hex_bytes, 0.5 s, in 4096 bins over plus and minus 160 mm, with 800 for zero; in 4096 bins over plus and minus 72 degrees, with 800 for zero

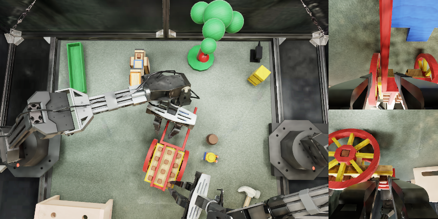R 21 759 -133, -66 71 24, -33 1 -94, 13. L -6 768 31, -20 81 -55, 94 1 -33, 30. Camera 861, 0 99 15, 100 0 0

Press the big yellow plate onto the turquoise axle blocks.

800800800800800800FFF6C8722667831850845000
